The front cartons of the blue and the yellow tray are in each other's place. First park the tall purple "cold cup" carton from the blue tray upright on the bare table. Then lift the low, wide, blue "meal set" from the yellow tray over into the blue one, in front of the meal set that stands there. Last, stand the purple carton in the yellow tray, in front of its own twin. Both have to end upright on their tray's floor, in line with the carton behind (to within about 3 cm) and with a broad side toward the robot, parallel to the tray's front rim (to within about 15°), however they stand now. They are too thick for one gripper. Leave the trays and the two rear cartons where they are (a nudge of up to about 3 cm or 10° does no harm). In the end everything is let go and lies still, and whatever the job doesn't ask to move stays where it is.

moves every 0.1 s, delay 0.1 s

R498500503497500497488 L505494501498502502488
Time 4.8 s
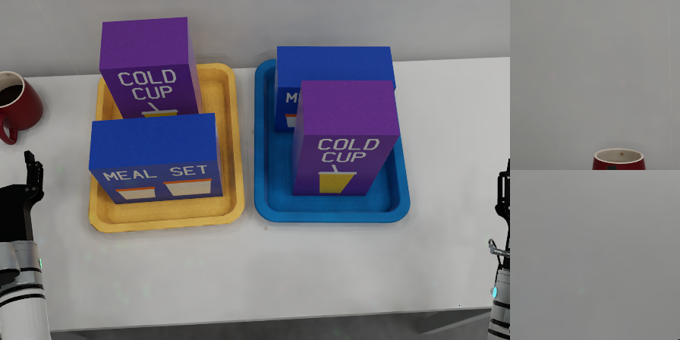C565 R595639316522468592597518483062e580615228 L402661330471500596596497529062e431613230

R496499506494499494488 L510488502495503505488
R495498507491498492492 L511481501493505506492
R496499508489498489500 L512480500491505507500
R494499509488496488500 L516478501490507508500
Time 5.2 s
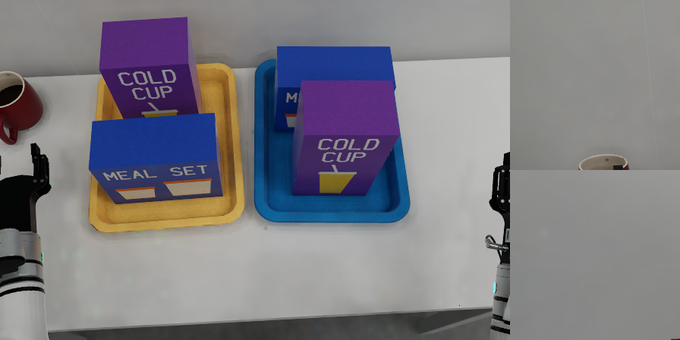C565 R593639319518475595598506483051e588612222 L408655332476506597597507524051e425611218

R495499510486496488500 L520479502490508508500
R494499509486495488500 L521480502490509508500
R495499509485494489500 L523482502490509507500
R496499508485493490500 L525484502490510506500
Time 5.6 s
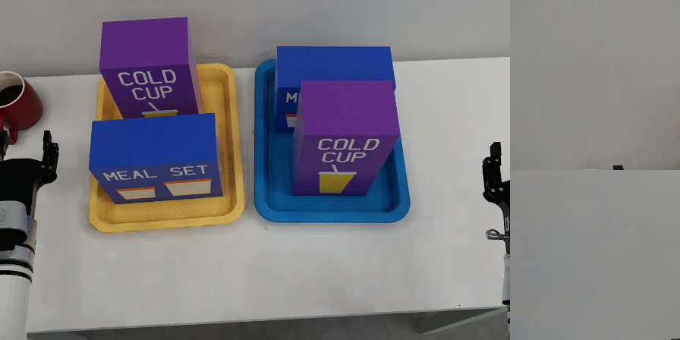C565 R589638324508490599598486490051e600604215 L416647334486518597597523510051e425609207

R495499508485492490500 L529486502490510505500e574518496
R495500507485492490500 L531488502490511504500
R495499507485491491500 L537490502489511503500
R495499506485491492500 L532489504490512507500
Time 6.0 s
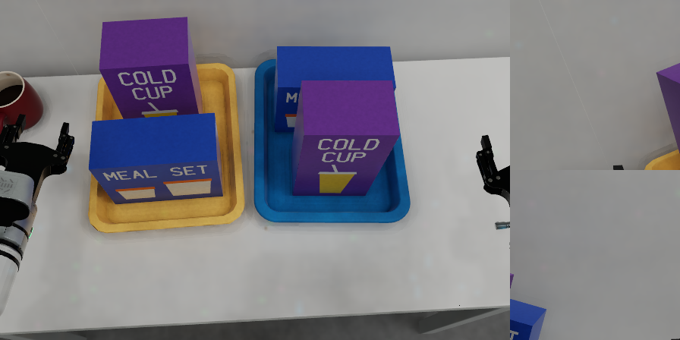C565 R586638327497510599595470506051e610594212 L426641335498532595595530492051e442613206

R494499505486490492500 L527488505491513509500
R493500504486490493500e522470508 L527489504491513507500
R494499505485489493500 L528489504492514507500e464496523
R492496507485489493500 L528490504492514507500e454492526
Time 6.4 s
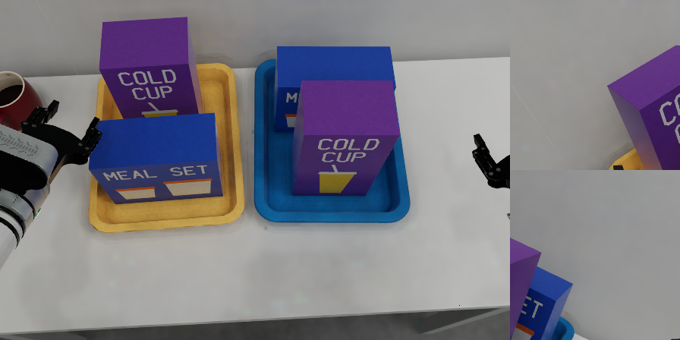C565 R583638329487531594589461525050e619582214 L438638336511546588589535471051e438614214

R493495507486489493500 L524491503492515509500
R493496506486488494500 L526490503493515508500
R495494507487487493500 L528491503493514507500
R494493507487487492500 L530492503493514506500e474482540
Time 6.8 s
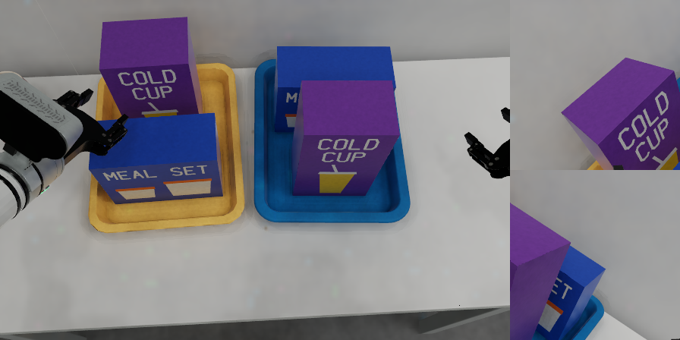C565 R580638331476551582579461547050e627563230 L449635337523558578578537449051e424611225

R494493507488487492500 L530492503493515506500e476479542
R495491509489487493500 L528494502494516506500
R494491509488486494500 L531494502494515505500
R492490509488486494500 L533495501494515505500
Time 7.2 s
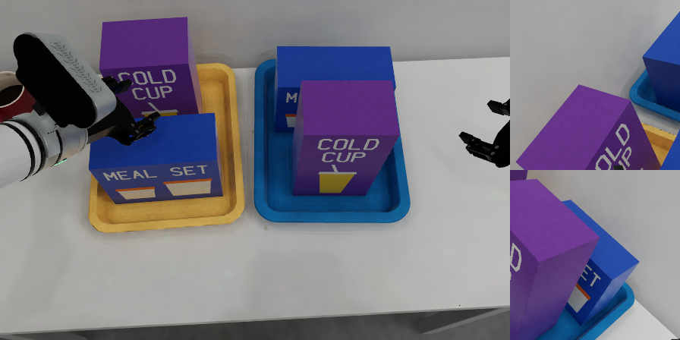C565 R577637332468568566565465568050e625543246 L461633338534567566563535431051e416604241

R490488510490486494500 L535494501494516505500
R487488510490485495500 L535494501495516504500
R487489509490484495500 L536494501496516504500
R485491508491483495500 L537495500496516503500
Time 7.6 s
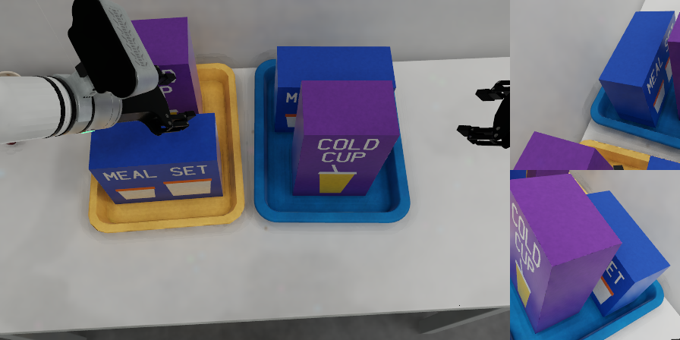C565 R574634335463581546547473584050e617532258 L475632339543574551544532416051e417596256

R484493505490484496500 L538495500496516503500e513475533
R488496503494490498500 L524496501497509502500e508482521
R488496503495489498500 L523494502499509502500
R488496502493487497500 L528496500498512502500
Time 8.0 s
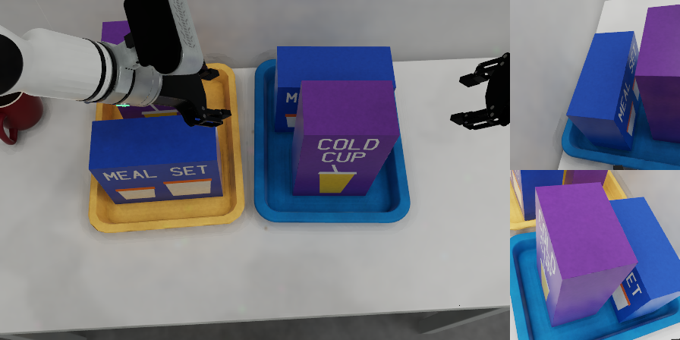C565 R569631337461587531529480594050e611532267 L487630339549578538527528408051e421588267

R487494505495489498500 L527495499498510501500
R487496502496490499500 L524496499499508501500
R490497501496491499500 L521498499499508501500
R490496503497492499500 L521497498499508501500
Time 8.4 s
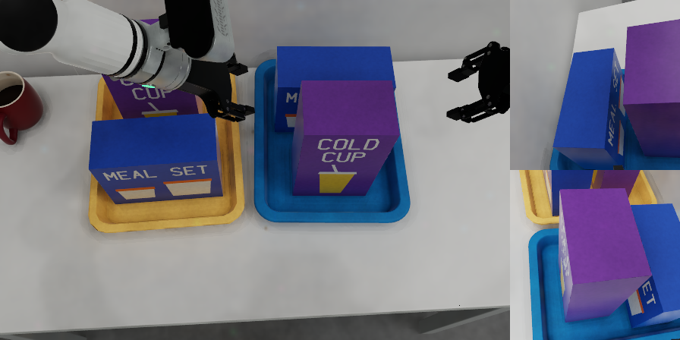C565 R566629338460590519515486598050e606535274 L497629339552580530513527405051e427583273

R491498502497493499500 L517497499499506501500
R494499501498496499500 L511498499500504500500
R494499500499496499500 L508499499500503500500
R496499500499496499500 L508500499499503500500
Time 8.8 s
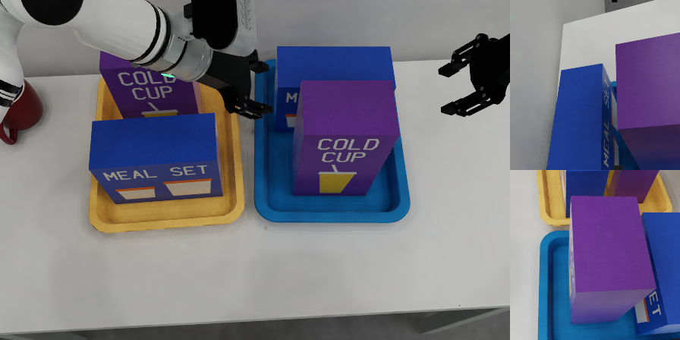C565 R563628339460591513507489599050e602537278 L502628339554580525506526404051e432580276

R496499501499497500500 L509499500
R496499501499497500500 L508498500500502500500
R495499501499497500500 L508498500500503500500
R495498501499497500500 L508498499
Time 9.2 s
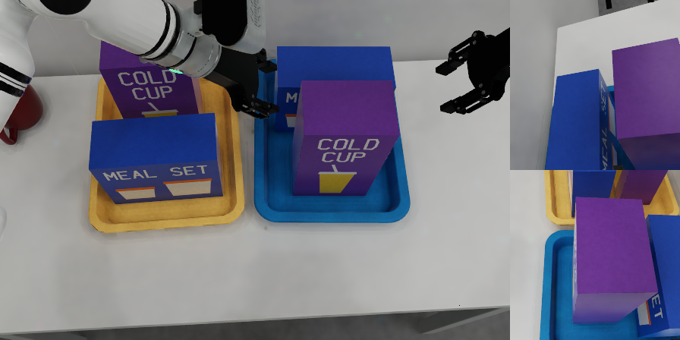C565 R563628339460591510503490599050e600538280 L505628339554581523503526403051e434579278

R496499500499497500500 L507498499500502500500
R497500500 L504499500
R498500500
hold
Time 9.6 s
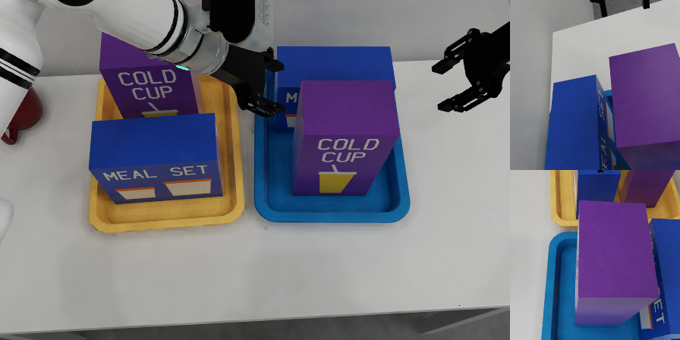C565 R562627339460591508501491600050e598539282 L507628339555581522500526403051e435578279

hold
hold
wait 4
R498506498 L499506497
R495513496 L499512495
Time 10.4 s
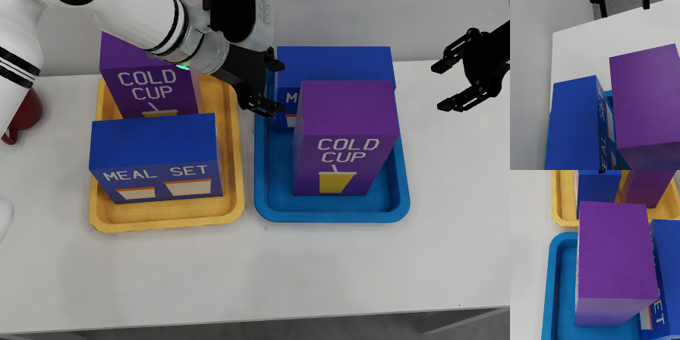C565 R561627339460591508500491600050e598540282 L507628339555581522500526403051e435578278

R493522494 L499523493
R492528494 L500529493
R490531494 L503532492
R489532495500500501500 L506531494
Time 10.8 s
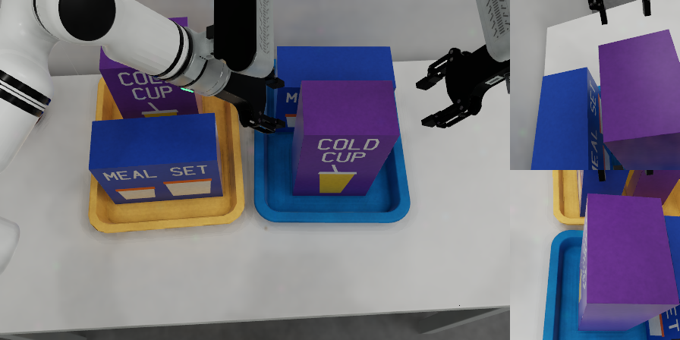C565 R558636337460591508500491600050e599542282 L507636337555581522500526403051e435583276

R488526497 L510525496
R487521498499499501500 L513520497
R485511500 L515511498
R485506499500500502500 L516505498
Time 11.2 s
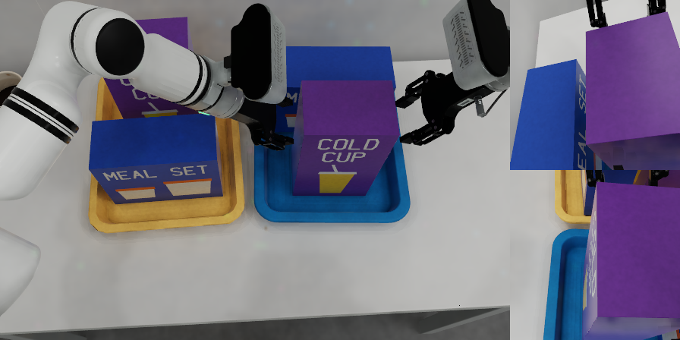C565 R553645336459591508499491600050e598547283 L512645336555581522501526403051e438587274

R483500500500500503500 L517498498500500499500
R482497500500500504500 L518494496500500497500
R477495498499500505500 L520492495500501496500
R473493497499499506500 L522490494500502495500e501497502
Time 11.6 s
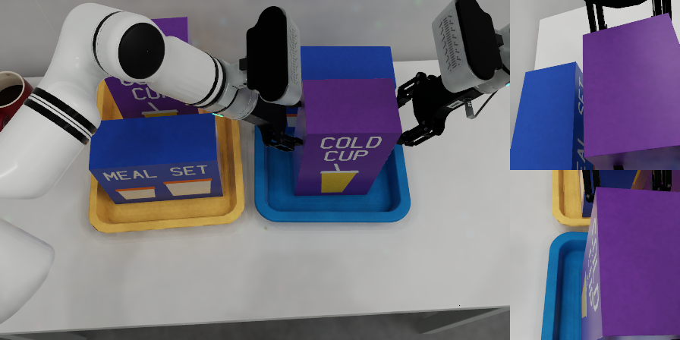C565 R551646337459591508500491600050e597548284 L514646337554581523502526403051e441587274

R473489497499499506500 L520486494500502494500e498496503
R474486497499499507500 L522481493500502493500
R479478497499499506500 L524472493500503493500
R476469498500499506500 L520465495501503494500
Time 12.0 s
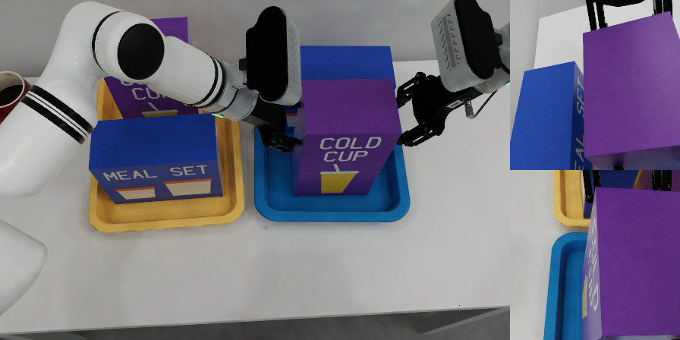C565 R551645336459591508500491600050e597547284 L514645336554582522502525403051e440586275

R475462499500499506500 L518460496501502495500
R476460499500499507500 L517457495501502495500
R477464500500499507500 L517460496501503494500
R477468500500499506500 L516466496501503495500
